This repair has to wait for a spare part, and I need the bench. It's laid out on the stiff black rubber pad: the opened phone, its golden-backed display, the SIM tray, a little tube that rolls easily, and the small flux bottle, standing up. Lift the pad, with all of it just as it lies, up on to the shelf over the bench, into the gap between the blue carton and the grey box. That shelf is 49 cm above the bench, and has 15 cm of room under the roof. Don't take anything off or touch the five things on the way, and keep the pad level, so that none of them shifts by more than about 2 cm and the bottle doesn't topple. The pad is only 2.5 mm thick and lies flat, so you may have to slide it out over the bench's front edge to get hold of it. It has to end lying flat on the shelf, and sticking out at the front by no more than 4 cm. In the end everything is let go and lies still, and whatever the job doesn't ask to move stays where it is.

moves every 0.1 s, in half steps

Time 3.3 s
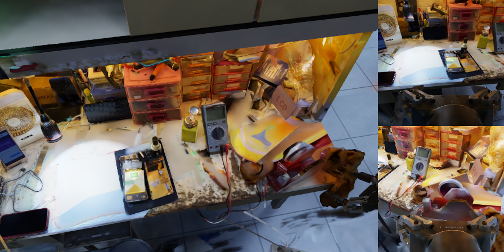C556 R605688335453561564581500559102e649647196 L446685279495557582600499507102e495639139

R487502499498500499495 L500504504
R474504500496502500495 L501506507
R448504500495502502483 L501510513497498497494e464490498
R431506499493502501486e526504526 L501514518497498497494e451488499
R435504499493500501490e535498530 L503516512
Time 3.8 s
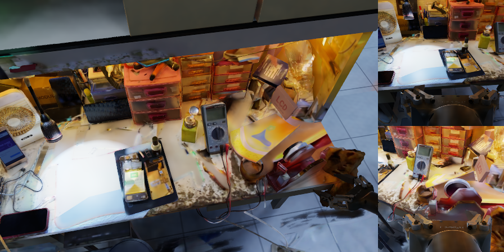C556 R596690335455564562583503556086e652648200 L446687282495558581600498508097e489638139

R433506493492498499482 L502518516497498497492
R429508498491502501483 L501518524495498496493e452504510
R419514487489498500488 L503518528495498496495e441498512
R446512488494496499500 L503516514
R446506494494498499485e549490584 L505518519497498497491
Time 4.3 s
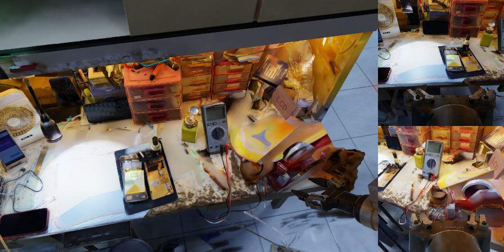C556 R581693335456568558584508554067e670643218 L447691287495561579599496510089e480639142

R437510499492504499485e550500617 L503524529496498494491e446504519
R422508495492498499489 L503524534496498494494e432498523
R445504496 L500518520
R447504501496500500487e501524579 L504518521497498497491
R439514500492504499488e490536600 L502524527495496496491e448502526
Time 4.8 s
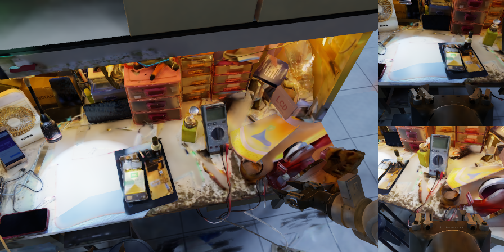C556 R566696334459573554586511550048e674648242 L447696294495564577599492513077e470642147

R426512501494500499492 L501526533495496496493e433496530
R449506502 L502520520
R449510502495502502490e470534561 L502520520497498497490
R438518502492504499490e455546576 L502524527495498496491e451502533
R425518503492502499493 L501526533493498495494e437496541
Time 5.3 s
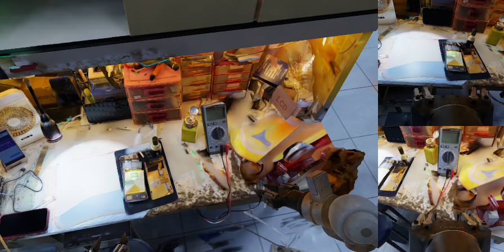C556 R551700334460577551587513548035e665659260 L448702300496567574598489516065e458642154

R449510502 L500518520
R451512503495502502494e460526548 L502518520497498497490
R441520505492504499494e443534556 L502524527495496496490e456500538
R428522506492502499500 L501526533495496496493e444494546
R451512503 L498518521
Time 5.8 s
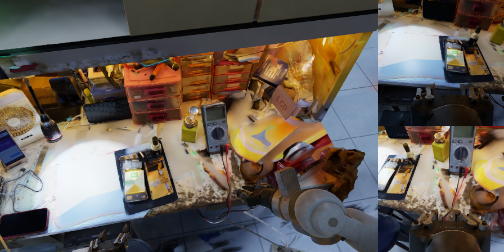C556 R537704335461580547588516545029e650670270 L448707307496570572597486519056e447643163

R455516505496502500500e460514544 L500520520497498497491
R443524506492504499500e445516557 L501524529495496496491e462500543
R430526507493504497500 L501526533495494496494e455496550
R455516505 L498518521
R454518502494502499500e462500544 L500520520496498498491
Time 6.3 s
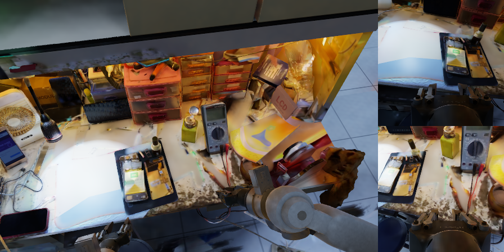C556 R524709335464583543589518541029e636675279 L449713313496572569596484522046e441644172

R445526507492504499500e452498558 L499524528495496496491e471502542
R434526513494504498500 L501526533493496495494e465500551
R456520505 L496518520
R456520505494504499500e460492542 L499516517498498499493
R445526507492504499500e449488552 L500520520497496497493e481498533
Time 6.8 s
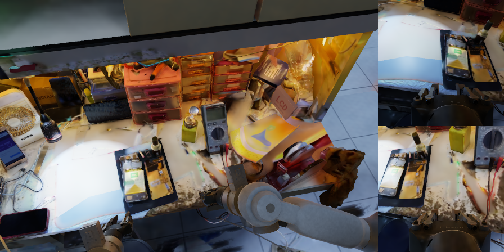C556 R511715337465585539591520537029e625675289 L450718319497575567595481526036e437646180

R438526513495504496500 L501522524495496496495e474494541
R458520506 L495512517
R464518504496502498500e468484539 L499510513498498499495
R465518507496504498500e473476549 L501510509498498499495e480484522
R467512510497502497500 L501508509e472474525
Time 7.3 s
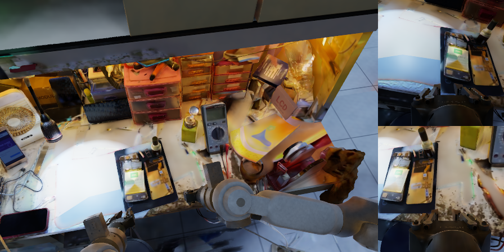C556 R499720338468588536592520533029e614672298 L450721323497576565594480528029e433645187

R472512503 L495506507
R479510504498502499500 L499506506498500499500
R481510503e489480532 L498504506
R488504503e496474540 L498502504e480478516
R496502509 L501504503e478474517
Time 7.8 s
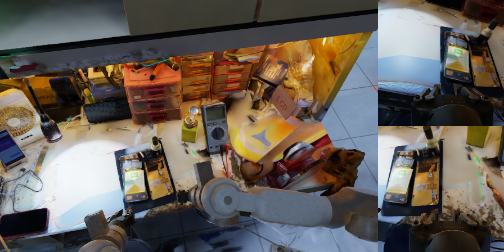C556 R495722338469588535593520532029e609669303 L450722324497576564594480528028e430642190

R494506504498500499500 L497504503
R488506502 L499504502498498499500
R488502503e488484523 L498502504
R488502503498502499500e489480526 L499502506e488488512
R495502507 L498502504e486482513
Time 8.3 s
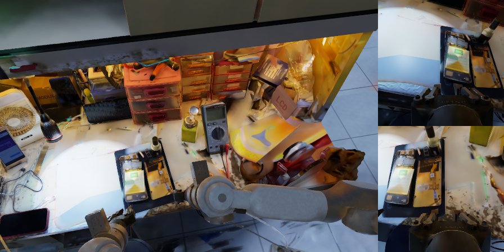C556 R492723339469589534593520531029e607667306 L450723325497577564593480529028e428641193

L496502500
hold
hold
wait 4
R490512498 L495510502
R480522496 L490522502
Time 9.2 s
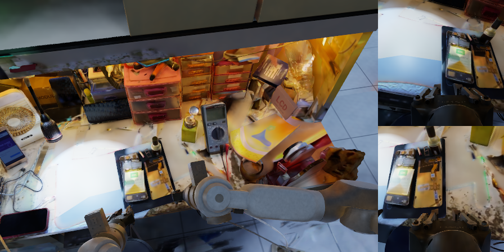C556 R491725339470589534593520531029e606667307 L449724325496577564594481529028e427640194

R484526496 L497528501
R493526497e498492510 L502526501
R499524497e503488514 L506520501
R500518504 L504516502e496500509
R497512501 L507510503e496498509
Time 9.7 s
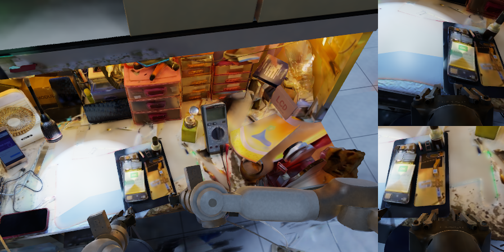C556 R488729338469589534593520531029e603666308 L449729326496577564594480529028e428642195

R494508498 L509510499
R492506494 L513508499
R490506493e491488516 L518506499
R488504493e490484518 L520504498
R486502492 L527502498
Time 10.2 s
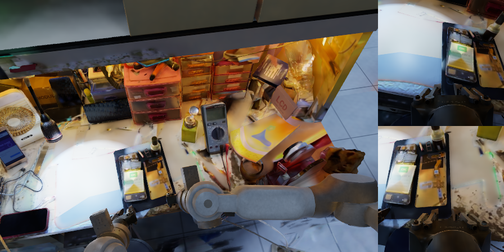C556 R487729339470589535593519530029e601664310 L449729327494577564593482531028e428643196

R488500486 L528500495
R491498481 L533498490500504496500e493490501
R494498473 L535500484501504494500e490484498
R494498467e504492510 L534500482500504496500
R496498464e505490513 L533500479500504496500
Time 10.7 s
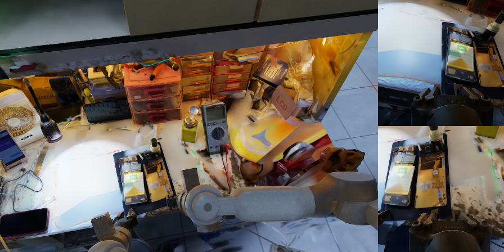C556 R487729336471589535594519529029e601664311 L450729324493577564593482531029e427640195

R496498464499494502500 L535498478501504494500
R496498464499494502500 L535498478501504494500
R496498464 L535500478500504496500
R496498464 L535500478500504496500
R497498462e503496503 L534498475501504494500
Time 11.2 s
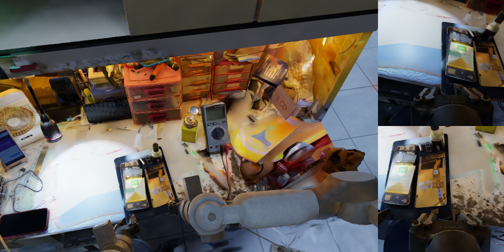C556 R489729331471589536594518530029e602663311 L452729319493577564593482531029e426637192

R494498463e503492508 L534498477501504494500
R495498465 L535498480500504496500
R495498470 L535498484500504496500
R494498473 L533498488501504494500
R500498480 L522500490501504494500
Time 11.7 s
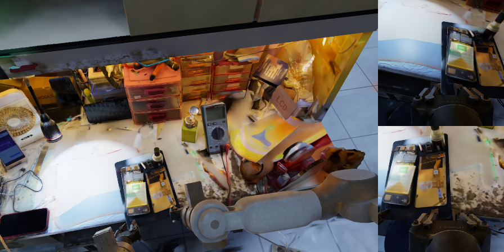C556 R490729327471589536593518531029e603662312 L453729315494577564593482531029e425634190

R505498487e514488513 L512500492501504494500
R510498491e517484516 L503498493
R513496499 L494496493
R514496504 L490498493
R513488499 L491490490e498488490
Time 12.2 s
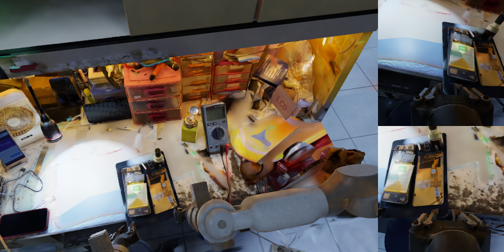C556 R493729326470589534593519532029e607660314 L452728313496577564593480530028e424631189

R514480493 L494484484e495478487
R509484495e508486512 L499486491
R503494499e504488510 L505494498
L504500500
hold
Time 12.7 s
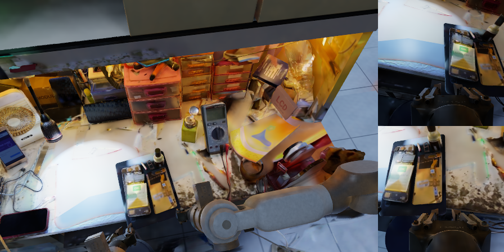C556 R495727326470589534593519532029e609658316 L451726312496577564593480530028e423628188

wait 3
R506494501500498500500 L506500492502506505500
R513490499500494500500 L507502483505510509500
R529480499503488499500 L513504469509518515500
R541472500504484500500 L515506461512524523500
R550468500506480501500 L519510460512526523500
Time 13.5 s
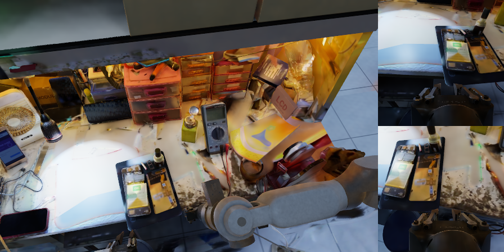C556 R501722326467588533589519541029e617655318 L453726307496570571599492514028e422623186

R555466497507478499500e567454522 L519508467512526523500
R557464498507478499500e568450520 L510506481513524525500
R555462499507476499500 L508508492513522525500
R557464498507478499500 L503508499513520525500
R555462497507478499500 L503508499513520525500
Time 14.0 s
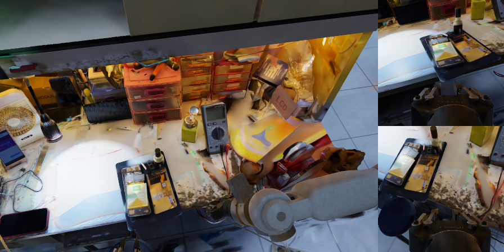C556 R516714325461587531579514560029e635643321 L456726305497559581598515492028e422622184

R551466498507480499500 L503506499512520527500
R543470501507484499500 L503508499511516524500
R529482497504488500500 L501506498508510517500
R520488500502492501500e528486490 L501506498509512519500
R518490499503494499500 L503504503512516527500
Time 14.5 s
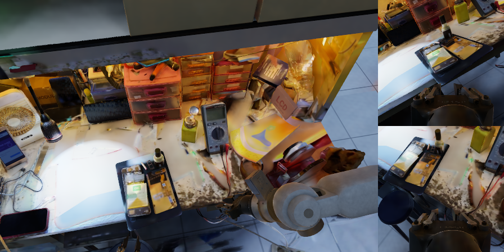C556 R524708325458586530571511569029e646636319 L458726306498549587590538480028e424626184

R511494500 L504508500514516528500
R503498497 L501504503513516530500
L499506502513514530500e518528488
L500504504515514530500e520532489
L500508500515512532500
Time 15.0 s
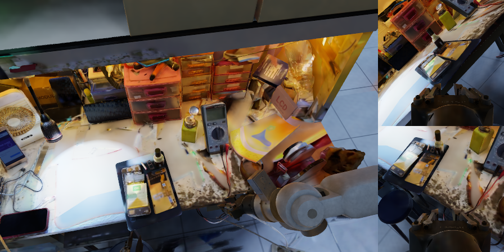C556 R525708325458585530571511570029e647635319 L460726307500536593572564475028e428633182

L498508499515512532500
Re499488508 L502508501515510530500
Re499486508 L498506504515510532500
L503506503515510532500
L498504504516508533500
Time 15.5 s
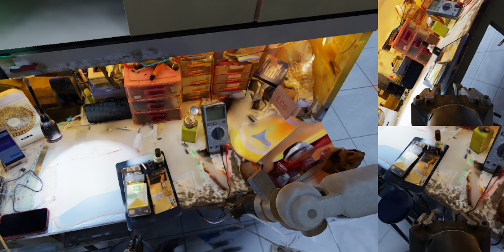C556 R525708325458585530571510570029e647634320 L462727307501522598547586480028e432640182

L501508503516506533500
L501508503516506535500
L501506503514506534500
L498504504515504532500
L500504504516504533500
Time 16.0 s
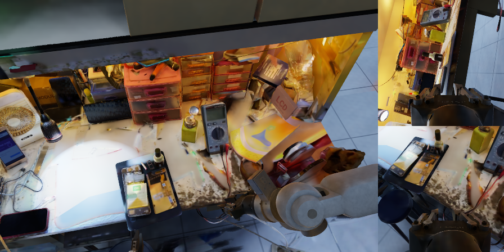C556 R525708325458586530571511570029e647634320 L463727308502508600517598492028e437649184

L503506503516504535500
L499506502512502527500e525530502
L499504502509500519500e522522500
L496504500505498509500
hold
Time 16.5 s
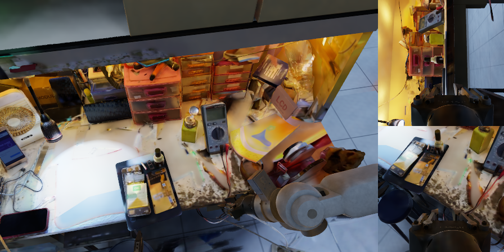C556 R525708325458586530571511570029e647634320 L464729308502500600499600500028e442654185

hold
hold
hold
hold
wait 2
L501500507
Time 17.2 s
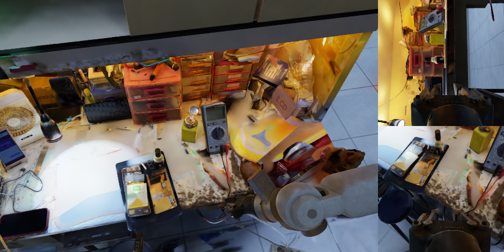C556 R525708325458585530571511570029e647634320 L464728308502499600500600501028e442655185

L500500515
L500500522
L500500522
L501500518
L503500514
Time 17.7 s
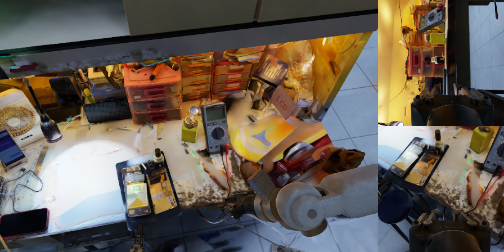C556 R525708325458585530571511570029e647634320 L464728313502499600500600501028e442656187

L502502512
L500502511
L500502511
L502502512
L502500510
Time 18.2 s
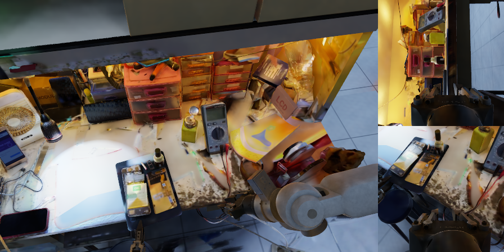C556 R525708325458585530571511570029e647634320 L464728316502499600500600501028e442657188

L500500504499502502472
L500502500499502502472
L498502499500500500483
hold
hold
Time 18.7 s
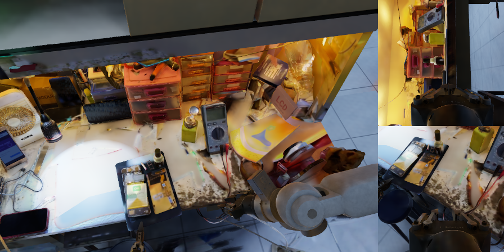C556 R525708325458585530571511570029e647634320 L464728316503499600499600501003e442657188

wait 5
L500490500
L500482500
L500462500
L498444499
L491424490500504500498
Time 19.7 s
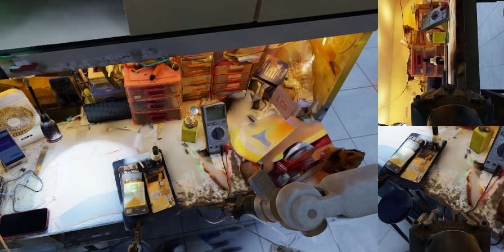C556 R525708325458585530571511570029e647634320 L463721315503500600499600500003e438650186

L486414483
L478402475502506501498
L479396472503508499498
L478392471503508499498
L479392472503508499498
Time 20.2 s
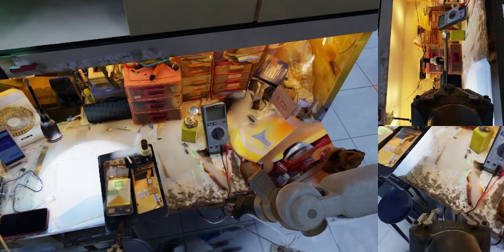C556 R525708325458585530571511570029e647634320 L455697307507500600499600500003e424625184

L480392474503508499498e459374511
L479394478500508500498e461366529
L478392484501508498498
L479392489503508499498
L479394493500506500498
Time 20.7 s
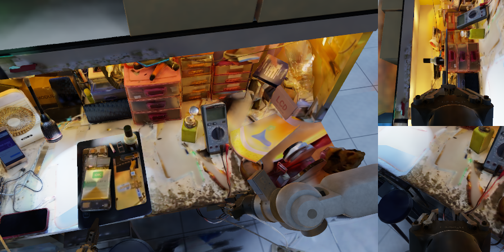C556 R525708325458585530571511570029e647634320 L446670303512500599499600501003e417589195

L476400494
L476398501500506500498
L473396506
L469396511e545392506
L470398515500504500498e552404481
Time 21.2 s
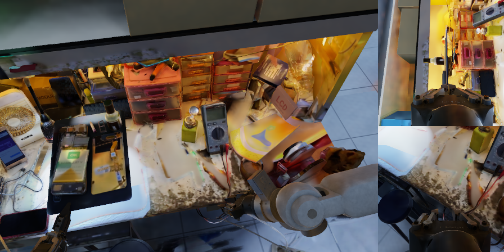C556 R525708325458585530571511570029e647634320 L438644304515500599500600500003e424556208

L465398516
L462398517
L466396518501502503498e560430460
L469394522e560444445
L473396523
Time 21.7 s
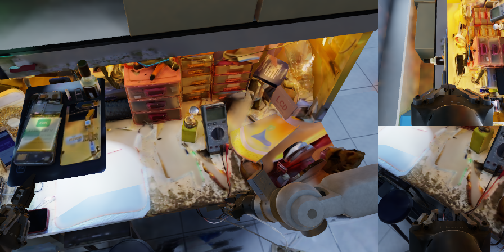C556 R525708325458585530571511570029e647634320 L429618309516500599500600500003e439537201

L483404525
L492422523e545468476
L496436520e533480473
L496454514
L496468509
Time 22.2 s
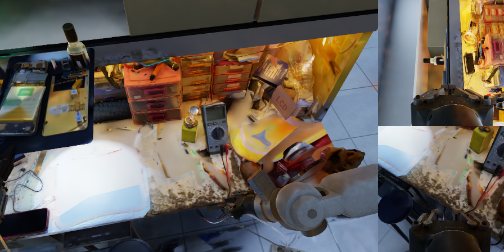C556 R525708325458585530571511570029e647634320 L428602314517500599500600500003e449529198

L497486503
L497492501
L497496501
L497496501
L497496501
L497496501
L498496499
hold
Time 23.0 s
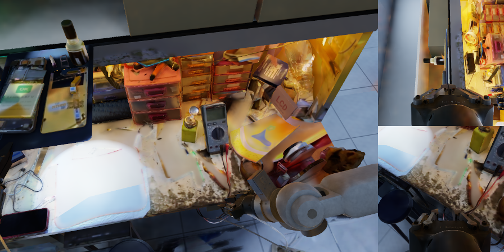C556 R525708325458585530571511570029e647634320 L427601314517500599499600500003e450528198

hold
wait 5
L499500508
L497500516
L494502534
L492504549
